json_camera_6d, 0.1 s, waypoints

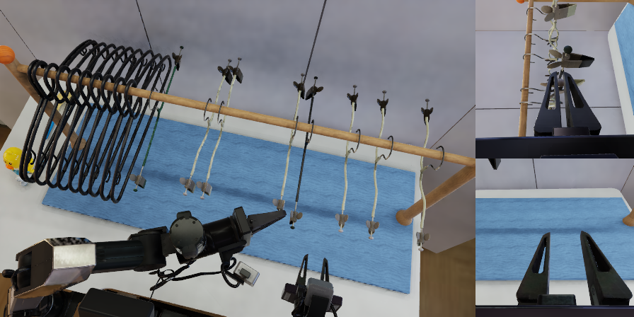R 157 213 764, 23 -76 61, 97 22 -10, 34. L 76 109 718, 95 -29 13, 0 42 91, 8. Camera 982, 0 -42 -91
{"right": {"position": [0.157, 0.213, 0.764], "rotation": [0.058, -0.617, -0.785, 0.971, 0.219, -0.100], "gripper": 0.034}, "left": {"position": [0.076, 0.109, 0.718], "rotation": [0.318, 0.859, -0.401, 0.001, 0.423, 0.906], "gripper": 0.008}}

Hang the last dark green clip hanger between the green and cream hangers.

{"right": {"position": [0.156, 0.213, 0.764], "rotation": [0.063, -0.615, -0.786, 0.971, 0.219, -0.093], "gripper": 0.034}, "left": {"position": [0.064, 0.106, 0.720], "rotation": [0.311, 0.861, -0.402, -0.003, 0.424, 0.906], "gripper": 0.000}}
